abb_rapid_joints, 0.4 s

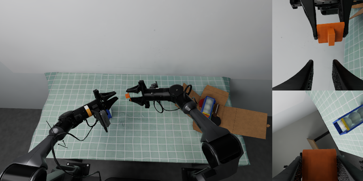R joints 23 98 -74 78 53 15, 338 30 264, 15 92 -37, -47 -26 -84, 45. L joints -4 79 -35 66 -52 15, 327 108 267, 61 -78 -11, -42 -21 -88, 26. Camera -7 -4 911, 50 1 -87, 3 -100 0
T_ROB_R: MoveAbsJ [22.9,98.5,-73.7,78.2,52.8,15.5], vmax, fine, tool0;
T_ROB_R: g_MoveTo 45.4;
T_ROB_L: MoveAbsJ [-3.9,79.4,-35.5,66.0,-51.7,14.6], vmax, fine, tool0;
T_ROB_L: g_MoveTo 26.1;

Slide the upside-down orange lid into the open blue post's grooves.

T_ROB_R: MoveAbsJ [23.5,99.1,-75.4,79.8,52.9,14.2], vmax, fine, tool0;
T_ROB_R: g_MoveTo 0.0;
T_ROB_L: MoveAbsJ [-3.8,79.6,-34.8,67.0,-54.4,13.3], vmax, fine, tool0;
T_ROB_L: g_MoveTo 25.7;
